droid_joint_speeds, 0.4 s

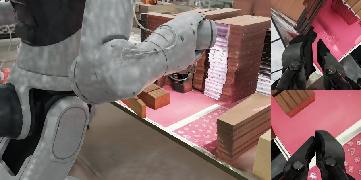R joints -117 -63 99 -132 -61 -41 53, 278 -180 148, 43 54 -72, 81 -59 4, 0. L joints 122 -69 -110 -131 58 -41 -51, 278 260 163, 52 -43 -74, -65 -76 -2, 0. Camera -411 -757 478, 60 70 -39, 75 -66 0

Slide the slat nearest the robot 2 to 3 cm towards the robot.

[-0.17, 0.35, -0.19, 0.08, -0.22, -0.15, -0.37, 1.00, 0.02, 0.09, 0.44, -0.01, 0.34, 0.18, 0.11, 1.00]
